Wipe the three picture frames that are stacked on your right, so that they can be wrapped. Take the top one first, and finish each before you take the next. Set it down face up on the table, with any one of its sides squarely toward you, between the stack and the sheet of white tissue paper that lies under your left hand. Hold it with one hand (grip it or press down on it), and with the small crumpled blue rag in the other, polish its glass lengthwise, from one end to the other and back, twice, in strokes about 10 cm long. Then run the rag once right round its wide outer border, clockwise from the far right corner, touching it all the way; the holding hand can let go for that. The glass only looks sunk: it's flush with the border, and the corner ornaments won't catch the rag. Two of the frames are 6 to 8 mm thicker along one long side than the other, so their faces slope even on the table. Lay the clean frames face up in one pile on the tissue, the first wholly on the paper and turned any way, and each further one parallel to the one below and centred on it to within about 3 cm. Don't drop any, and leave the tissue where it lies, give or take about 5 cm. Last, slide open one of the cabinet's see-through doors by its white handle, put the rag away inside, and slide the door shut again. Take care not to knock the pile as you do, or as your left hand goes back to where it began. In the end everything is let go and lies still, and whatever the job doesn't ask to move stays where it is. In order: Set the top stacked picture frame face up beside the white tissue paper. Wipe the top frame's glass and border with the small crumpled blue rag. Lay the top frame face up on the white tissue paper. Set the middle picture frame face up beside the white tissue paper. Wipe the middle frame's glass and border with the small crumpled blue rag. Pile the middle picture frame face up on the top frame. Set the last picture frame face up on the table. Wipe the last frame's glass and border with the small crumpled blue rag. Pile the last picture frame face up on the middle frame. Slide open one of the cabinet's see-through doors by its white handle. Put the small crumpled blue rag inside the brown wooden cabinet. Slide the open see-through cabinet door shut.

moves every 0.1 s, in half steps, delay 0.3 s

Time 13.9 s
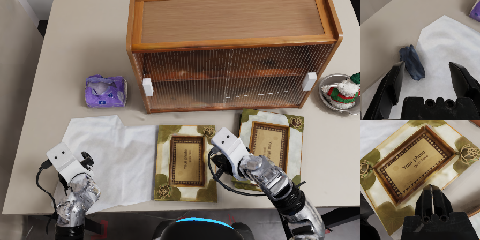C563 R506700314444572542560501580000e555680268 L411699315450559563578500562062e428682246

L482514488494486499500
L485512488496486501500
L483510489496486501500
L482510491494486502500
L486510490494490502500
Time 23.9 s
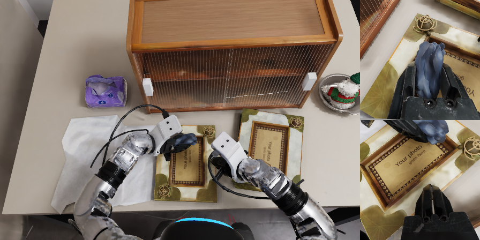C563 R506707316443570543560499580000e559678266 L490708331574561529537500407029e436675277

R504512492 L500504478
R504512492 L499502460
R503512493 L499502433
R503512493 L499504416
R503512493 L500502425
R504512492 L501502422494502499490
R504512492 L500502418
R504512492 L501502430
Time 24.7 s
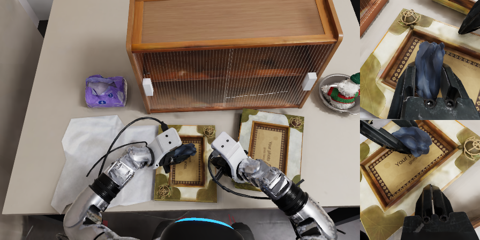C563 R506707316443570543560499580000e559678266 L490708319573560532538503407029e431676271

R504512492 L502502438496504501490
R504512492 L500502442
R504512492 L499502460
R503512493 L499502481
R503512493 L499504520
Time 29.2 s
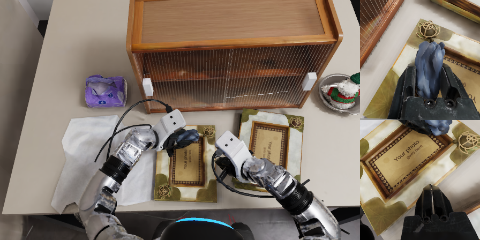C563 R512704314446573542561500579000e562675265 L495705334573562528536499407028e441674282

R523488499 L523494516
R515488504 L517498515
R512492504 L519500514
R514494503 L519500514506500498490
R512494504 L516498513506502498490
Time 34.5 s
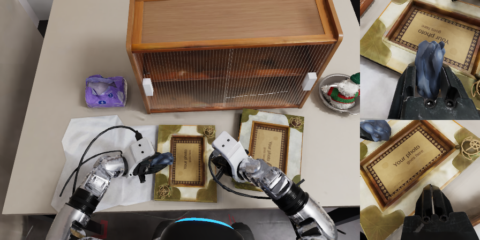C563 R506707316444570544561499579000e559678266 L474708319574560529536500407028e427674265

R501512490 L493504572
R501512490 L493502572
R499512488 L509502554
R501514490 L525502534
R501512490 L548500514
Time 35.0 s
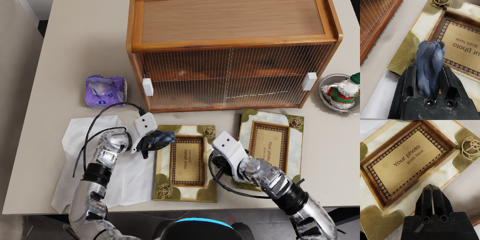C563 R506707316444570544560499580000e559678266 L475708336574561528536499407028e436675278

R501512490 L564498503
R499512488 L575498493
R499512488 L580498490
R501512490 L581498492
R499512488 L581498492
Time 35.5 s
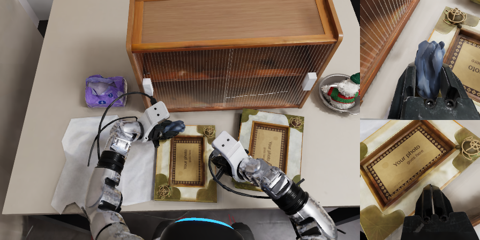C563 R506707316444570544560499580000e559678266 L485708340573561530538500407028e444675284

R501512490 L578496491
R501512490 L567498492
R501512490 L548498492
R501512490 L535498496
R501510490 L533498495
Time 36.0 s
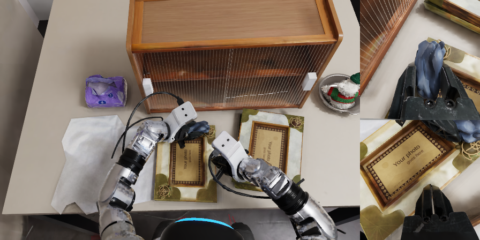C563 R506707316444570544560499580000e559678266 L503708339573561529537500407028e450676286

R499498491 L520486494
R501484490 L501472494
R499476491 L493462493
R497470495 L497454495
R495472503 L502460499504502495490
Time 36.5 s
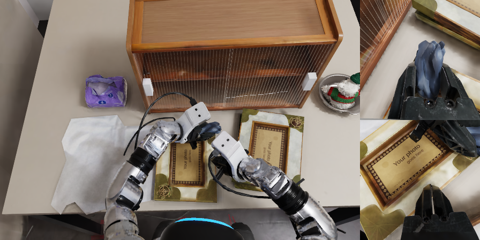C563 R507707315445572542560500580000e559677267 L507708338572563528537499407028e453676287

R493482504 L506470501504502495490
R493488504 L507478503504502495490
R495488503 L506478506506502494490
R495488503 L506478506507502496490
R493488504 L506480506507502496490
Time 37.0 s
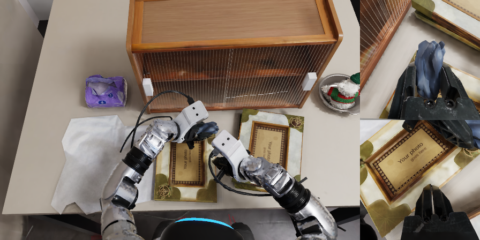C563 R507705314445573540560501580000e559676268 L506704337572564528537499407028e451675287

R495492503 L505484504
R497494502 L502490503
R497496502 L501494502
hold
hold
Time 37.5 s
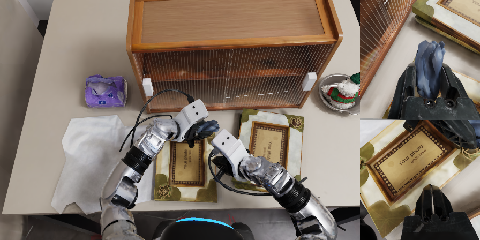C563 R507704315445573541560501580000e559676268 L506702337573562529537500407028e451675287

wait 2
R512500499 L488500486500492500490
R523496502500496500500 L478500474499484498490
R537496504500494500500 L463502452499474498490
R542500506500492500500 L457498442499470498490
R535500506502494499500 L463494452500474500490
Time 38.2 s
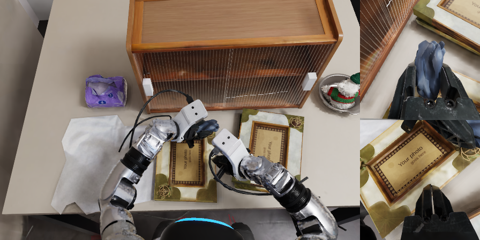C563 R508703315444572541559501580000e561675267 L504702336572561532541501409028e449677285

R519500504 L462494453502474499490
R513502501 L453502447502468499490
R510504501 L459504453500474500490
R510504501 L468512466503476501490
R507504500 L472532468500474500490
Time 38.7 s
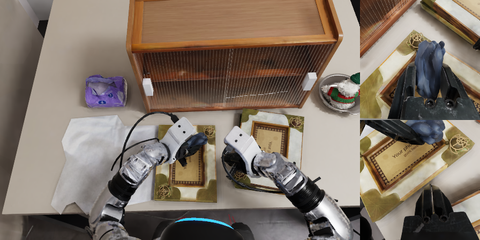C563 R513702316442571539556501583000e565672266 L495702324564561547560499420028e442684274

R507504500 L481538475498482501490
R507506500 L490524492501492502490
R507504500 L496514501501498502529
R506504501 L498518494497498502529
R503502501 L499518491495498503523
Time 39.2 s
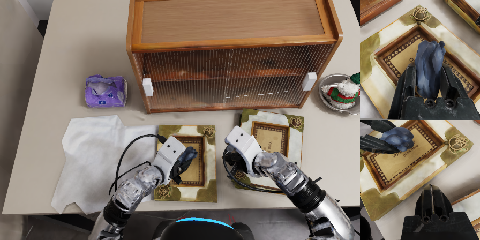C563 R514702316442571539556500583000e565672265 L490705319557559558571500430028e441690263

L498518489495500503506
L498518489495500503500
L498516489495500503500
L500510493
L495496489
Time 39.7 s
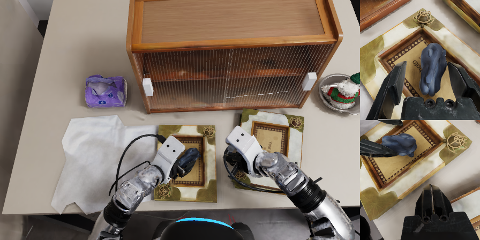C563 R514703316442572539556500583000e565672265 L490706319556559558572501430056e441690263

L487484484
L477464477
L467450469
L454454475498508501483
L441466484497514502483
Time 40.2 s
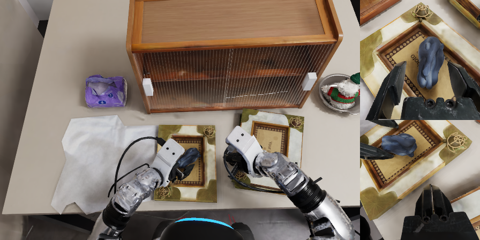C563 R514703316442572539556500583000e565672265 L488704316556560557571501430056e438689261

L431482501494522502472e417422476
L432488514496526498480e430420477
L447490518498522497490
L457498519501520497477
L458506516500518500478
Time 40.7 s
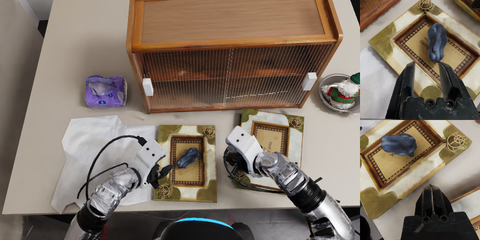C563 R515703316442572539556500583000e565672265 L475698313560564548562501422023e429680259

L457510514499514503492
L463508513499512503500
L468506509499510503500
L478502510
L481502508
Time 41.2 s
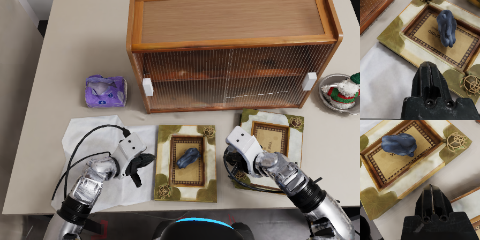C563 R515703316442572539556500583000e565672265 L467699315567564538550499413000e423673258

L484504508503502501500
L484508508501504502500
L484510508501506502500
L484510508501506502500
L486506507
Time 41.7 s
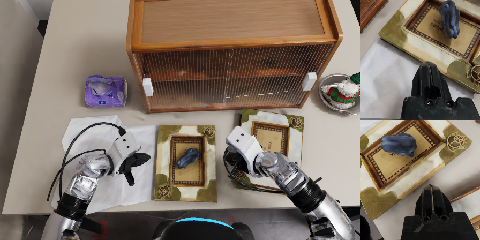C563 R515703316442572539556500583000e565672265 L464702316568565534546499411000e423672258

L490500507
L494496506
L494494506
L494494506
L494494506
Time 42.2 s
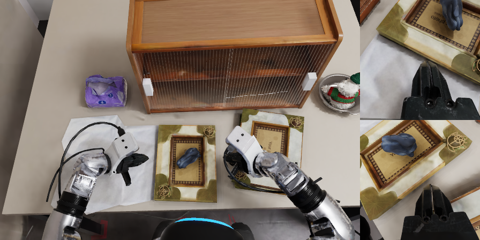C563 R515703316442572539556500583000e565672265 L463704316568566532542499409000e423672259

L494494506
L496494505
L497496502
L498496501
hold
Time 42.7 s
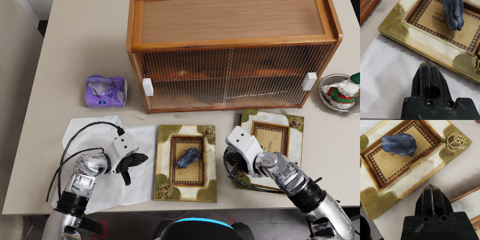C563 R515703316442572539556500583000e565672265 L462703317568566532543500410000e423672259

hold
hold
R499504498497496495500 L502504499496500505500
R499508498493492490500 L504510499495500511500
R497516499488486482500 L508520497489500519500
R494522499484482477500 L507528496484500527500
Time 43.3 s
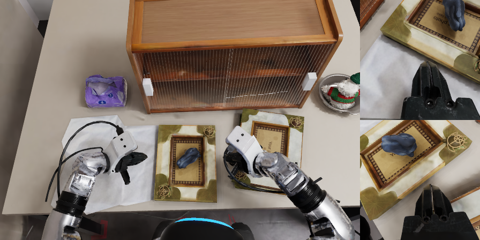C563 R515703316443572538556501583000e565671267 L462703317568566533544500410000e423671260

R495534496484484477500 L507538496486500526500
R497544495488490479500 L506550494487500523500
R495546496495494489500 L506552494492500513500
R493542500 L507550496496500508500
R483526504 L512536497
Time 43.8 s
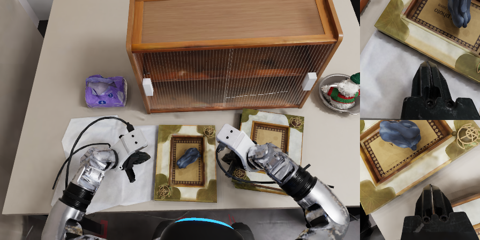C563 R513708315451583525547501588000e562668272 L464707317557578527543500410000e424671264

R478514503 L521522498
R473502503 L528510498
R469496504 L532502498
R461486502 L543492496
R451480499 L554486491499506496500
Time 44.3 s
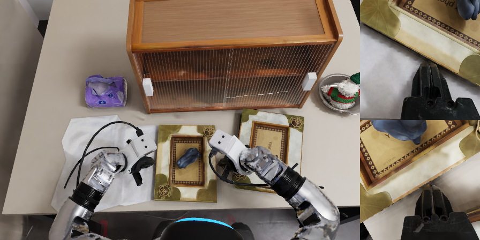C563 R510714315452585524546501589000e558671273 L467713317554580526544500410000e427674265

R451480494498494508500 L554486488499510491500
R448464494499490513500 L555470485499514488500
R444446492500488514500 L557454484500516486500
R441438491502486518500 L555448485500518486500
R437438489503482519500 L550452486499518484500
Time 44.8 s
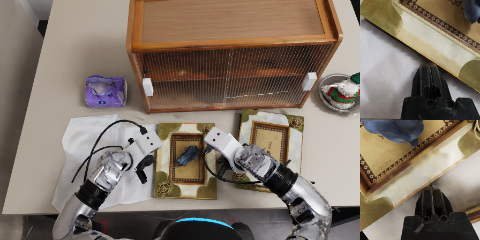C563 R511714317462589526552497586000e556670276 L467713319546584530550504414000e428673268

R437454489502482521500 L549466484499518484500
R440464490503482519500 L553478482498520482500
R438470491504482521500 L553484482498520482500
R438470491504482521500 L551486483499520484500
R438470491504482521500 L551486483501520483500
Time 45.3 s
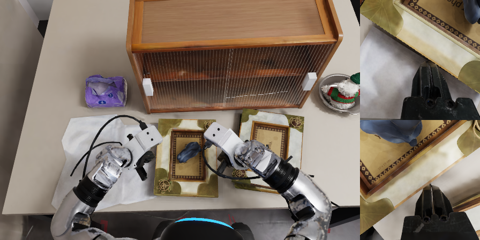C563 R512709317464589526553497584000e555668277 L467707319545584531551504414000e427671269

R437470489503480522500 L551486483501520483500
R437472489502480521500 L552484484501520483500
R438472491502480521500 L552484484501520483500
R438472491503482519500 L552484484499520484500
R438474491504482521500 L552484484501520483500
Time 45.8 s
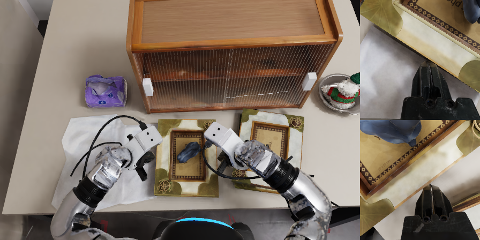C563 R511709317464589526553497584000e555668277 L467707319545584531551504414000e427671269

R437474489504482521500 L552486484501520483500
R437472489504480521500 L551488483499520484500
R437472489504480521500 L552486484499520484500
R437472489504480521500 L552486484499520484500
R437472489503480522500 L551486483499520484500
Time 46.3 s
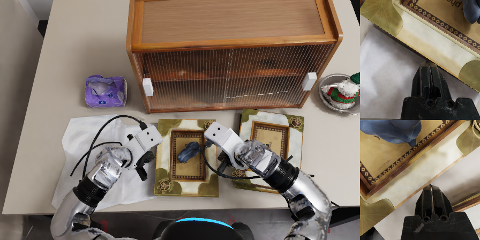C563 R512709317464589526554497584000e555668277 L467707319545584531551504414000e427671269

R437472489502480521500 L551488483499520484500
R437472489502480521500 L551488483499520484500
R438472491504482521500 L551488483499520484500
R438474491504482521500 L551488483499520484500
R438474491504482521500 L551488483499520484500
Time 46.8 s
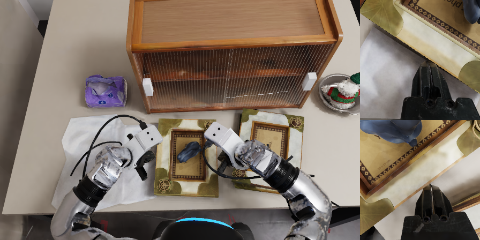C563 R512708317464589526553497585000e555668277 L467706319545584531551504414000e427671270

R438472491504482521500 L551488483499520484500
R438472491504482521500 L551488483499520484500
R424472491507480524500 L535488484499520484500
R410474491510476529500 L521488484499520484500
R385472490513474534500 L496490486499514481500
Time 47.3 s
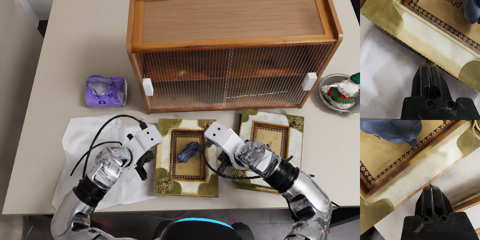C563 R512708317464589526554497584000e554669277 L467706319545584531551504414000e427671269

R373470493519476535500 L479488490501506483500
R392470493513478530500 L499486491502508482500
R396470492511482527500 L499482496502502482500
R389470492511482524500 L485486496502494482500
R397470490508482523500 L496488493501498483500
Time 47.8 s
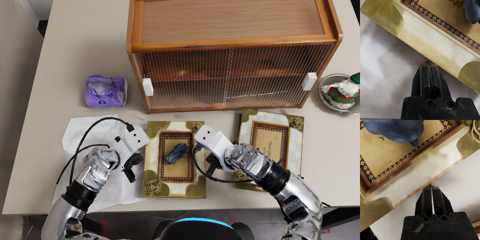C563 R500709317454584529549497587000e550672278 L456707318542585532555504417000e424669264

R398470491509482521500 L493484497503496483500
R386468492510482522500 L480486499503490483500
R398468488509482521500 L492490496502494484500
R400466490510484522500 L490488499503494483500
R390466490511482524500 L476490499503490483500
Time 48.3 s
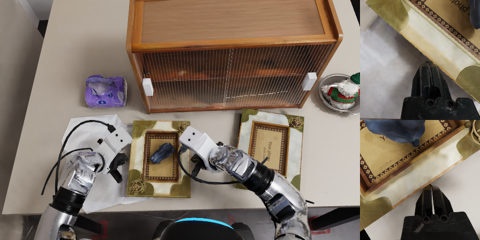C563 R489710318452582530548496588000e543674279 L445707318538584539567504426000e422667259

R399466486508482523500 L486494497502494484500
R398464488510484522500 L483492499503492486500
R388464488510484522500 L470494498501486487500
R400464487509484521500 L482496498499490488500
R399464486510482522500 L477496501501490487500
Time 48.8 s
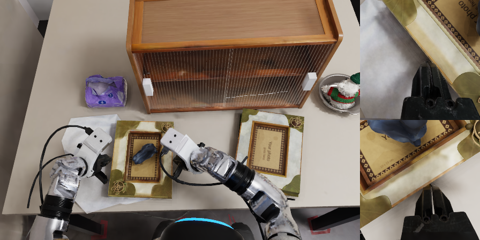C563 R479710318449580532547495588000e534674280 L435707318533583546577505436000e420666255

R389466485510482522500 L466498499501486487500
R380474482510482522500 L450506500501478487500
R385482483509484521500 L451514499499478488500
R410494483508486519500 L473528499499488488500
R430504485506486516500 L493538500501496490500
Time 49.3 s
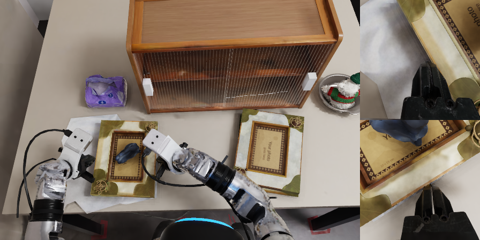C563 R465711319445577533545494589000e524673280 L421707319524582552588505452000e420666254

R454502485506488516500 L504536499499504491500
R467500479504486514500 L503530498497508492500
R487498473501488509500 L497516499497510492500
R502496470499488506500 L487508499498508494500
R504480471497490502500 L483490499498506497500
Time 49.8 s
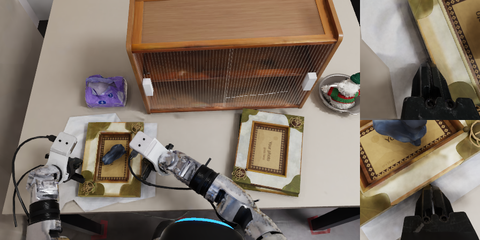C563 R457714320440572535545493589000e517672279 L413712319520581554592503461000e421668255

R506464479498492501500 L478476496
R502444492 L487458494
R502430503 L495446496
R500438507 L504450499
R500452507 L507460500
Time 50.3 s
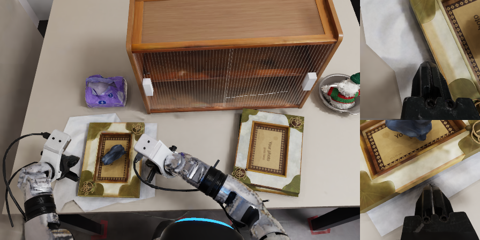C563 R460709317438571532541495591000e522673279 L410708320525581553590500457000e421666258

R496474501 L506480498
R495486496 L502492496
R494494494
R491494494
R491494494
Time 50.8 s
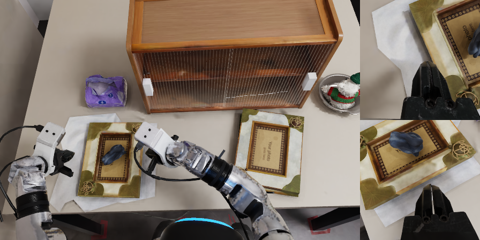C563 R461701320437571532541495591000e524669282 L411700320526581553590500457000e420662258

R492494496
R492494496
R495496496
R496498498
hold
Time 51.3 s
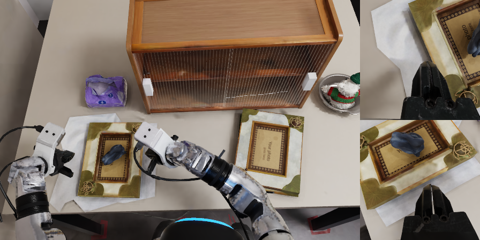C563 R461700320437571531540495591000e524669282 L411700320525581553590500457000e420661257

hold
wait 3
R513490498500504500500 L511488502502504499500
R526478499500506500500 L524476503503508498500
R552478499498510501500 L549476506505514497500
R574486499498514501500 L569480507507518496500
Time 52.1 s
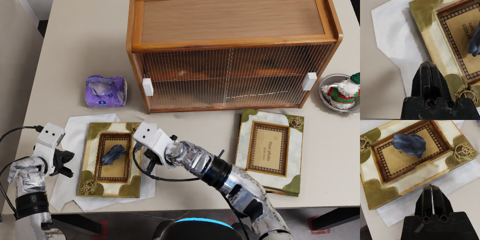C563 R461700319437571531540495592000e525670282 L411700320526581553590500457000e419661257

R564490496498512501500 L565484507508518497500
R562490495499510503500 L569490507507518496500
R571494498499510503500 L575496508507518496500
R569496499498512501500 L569500507506516494500
R567494496499510503500 L572500507507516496500
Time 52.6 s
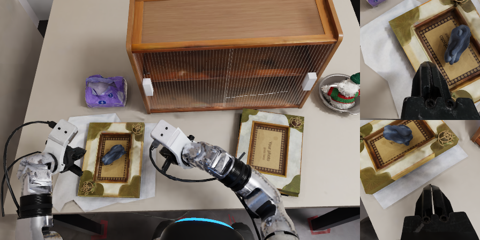C563 R473696319439571536547496588000e534673281 L423695321533579552584500446000e419661256

R573496497499512503500 L577502507504518495500
R571498498500512500500 L573502504504518495500
R565496497499510503500 L571504505504518495500
R574498499499512503500 L577506504504518495500
R569498499499512503500 L570504504504516495500
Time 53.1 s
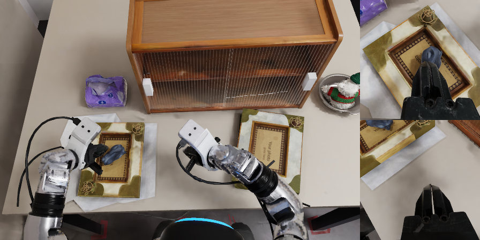C563 R490696319442570541555496583000e546675277 L439695322543575550576500435000e420664257

R567494499499510503500e556488472 L572504503502518496500
R572494500499512503500e559482470 L577504504502518496500
R567498499499512503500 L572504503502518496500
R564496498501510504500 L572508500502518496500
R572496500501512504500 L577506504504518495500
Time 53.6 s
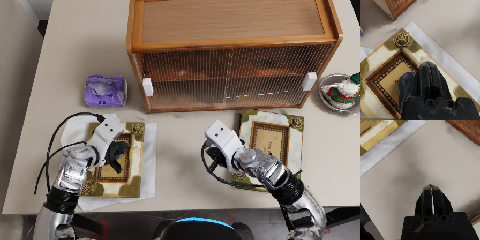C563 R507696319446571545562497578000e557675271 L455694324552572547567501426000e423667262

R570496501501512502500 L573504504504518495500
R569494502502512503500 L570504504502518496500
R577494504501512502500 L575504505502518496500
R575496505501514502500 L571504505502518496500
R577494507503514501500 L570506504503518498500
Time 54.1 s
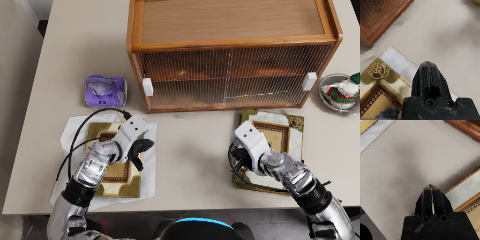C563 R521697318448570549568499574000e567671263 L470695324560569541556499417000e427671269

R583496505503516501500 L574506506503518498500
R578496505503514501500 L569502507504516495500
R579494507503514501500 L570504508504516495500
R585494505503516501500 L576502509504518495500
R583496505502516499500 L572500507505518497500
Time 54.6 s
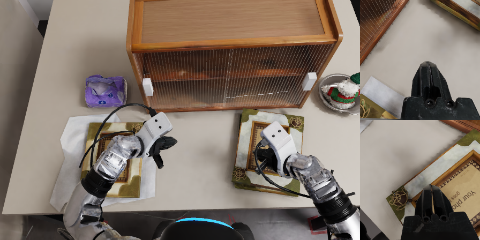C563 R536697317451570553574501567000e573668255 L486695325568565533544499410000e434674276

R583496505502514499500 L572502507503516498500
R589494503502512499500 L578500505503514498500
R585496501501512497500 L574500506503512498500
R580496502502508496500 L565504507504508499500
R572498500502506496500 L559504506504504499500
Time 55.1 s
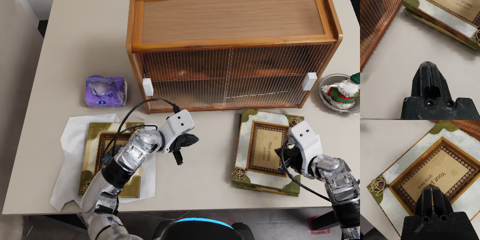C563 R552696318454569556579502561000e575664251 L501696326574562525534498406000e442675282

R569498499502506496500 L557500505504504499500
R558498497 L547500505
R549498498 L539500505
R544498497 L533500502
R539498498 L530498502506504501500
